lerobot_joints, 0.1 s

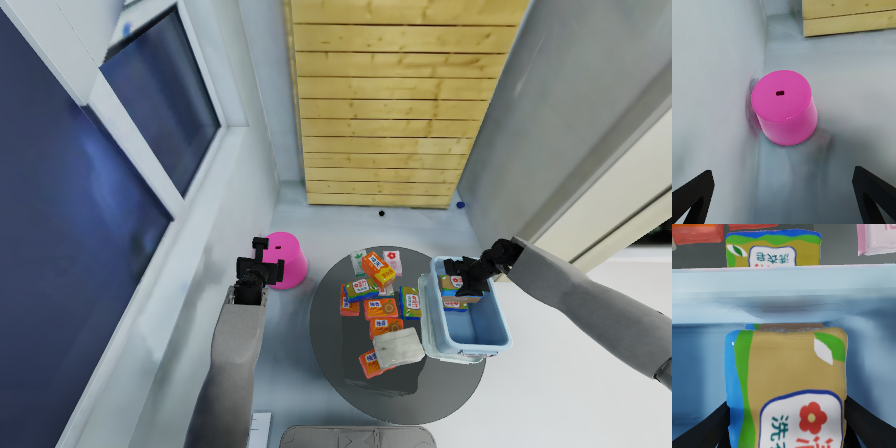R joints -27 -51 52 78 4 -13 60, 538 -314 146, 2 34 -94, 100 -6 0, 59. L joints -6 8 1 -97 -1 39 1, 590 297 202, 78 9 -62, -1 -99 -15, 89. Torso joints -429. Base. Camera 157 60 943, 62 1 -78, 1 -100 -1
{"right_j1.pos": -27.5, "right_j2.pos": -51.3, "right_j3.pos": 52.2, "right_j4.pos": 78.1, "right_j5.pos": 4.2, "right_j6.pos": -13.2, "right_j7.pos": 60.4, "right_grip.pos": 65, "left_j1.pos": -6.4, "left_j2.pos": 8.3, "left_j3.pos": 0.9, "left_j4.pos": -96.6, "left_j5.pos": -1.0, "left_j6.pos": 39.4, "left_j7.pos": 0.7, "left_grip.pos": 99, "t1.pos": -428.9, "forward.pos": 0.0, "left.pos": 0.0, "turn_left.pos": 0.0}

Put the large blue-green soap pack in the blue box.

{"right_j1.pos": -27.2, "right_j2.pos": -49.5, "right_j3.pos": 52.9, "right_j4.pos": 75.0, "right_j5.pos": 4.9, "right_j6.pos": -11.5, "right_j7.pos": 59.2, "right_grip.pos": 44, "left_j1.pos": -6.4, "left_j2.pos": 8.3, "left_j3.pos": 0.9, "left_j4.pos": -96.6, "left_j5.pos": -1.0, "left_j6.pos": 39.4, "left_j7.pos": 0.7, "left_grip.pos": 99, "t1.pos": -428.9, "forward.pos": -0.1, "left.pos": -0.1, "turn_left.pos": 0.0}
